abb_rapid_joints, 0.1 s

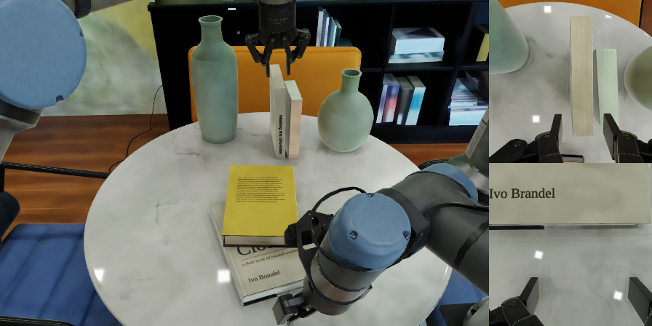R joints 28 -77 -155 -42 72 103, 79 -177 18, 30 8 -95, 25 -97 0, 83. L joints -132 -135 -44 -79 96 -43, 554 -170 239, 21 -6 -98, 0 -100 6, 41. Camera -297 -59 616, 80 -3 -60, -5 -100 -3
T_ROB_R: MoveAbsJ [28.2,-77.1,-155.2,-42.0,72.2,103.5], vmax, fine, tool0;
T_ROB_R: g_MoveTo 82.8;
T_ROB_L: MoveAbsJ [-132.1,-135.2,-44.1,-79.4,95.9,-42.6], vmax, fine, tool0;
T_ROB_L: g_MoveTo 40.8;

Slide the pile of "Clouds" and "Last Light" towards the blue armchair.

T_ROB_R: MoveAbsJ [21.3,-80.4,-154.3,-37.3,71.8,96.1], vmax, fine, tool0;
T_ROB_L: g_MoveTo 41.1;
